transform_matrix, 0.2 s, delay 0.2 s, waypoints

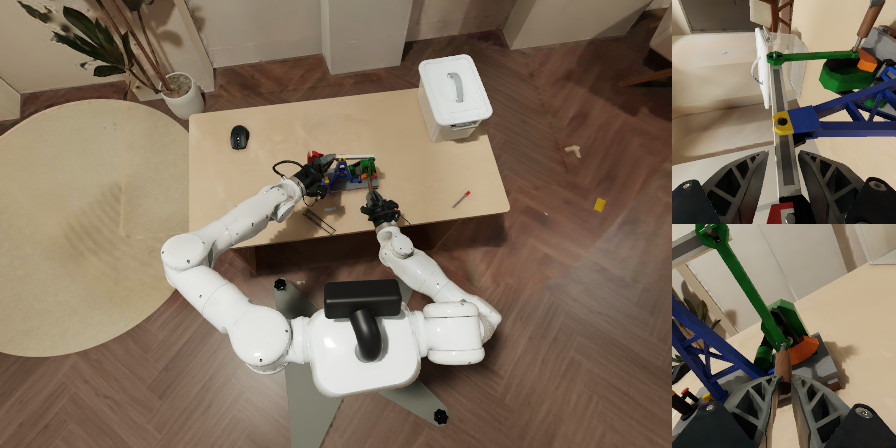R 511 -102 73, 95 21 -23, 7 -86 -50, 13. L 572 40 213, 69 -68 -25, -11 24 -96, 24. Camera -32 48 1280, 33 -1 -94, -5 -100 0
right matrix: 0.301 0.072 0.951 0.511 -0.461 -0.862 0.211 -0.102 0.835 -0.502 -0.226 0.073; gripper: 0.013
left matrix: -0.715 -0.111 0.690 0.572 -0.693 0.242 -0.679 0.040 -0.091 -0.964 -0.250 0.213; gripper: 0.024

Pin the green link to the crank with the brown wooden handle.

right matrix: 0.300 0.071 0.951 0.517 -0.463 -0.861 0.210 -0.102 0.834 -0.504 -0.226 0.072; gripper: 0.000
left matrix: -0.713 -0.111 0.692 0.573 -0.695 0.237 -0.678 0.040 -0.088 -0.965 -0.246 0.213
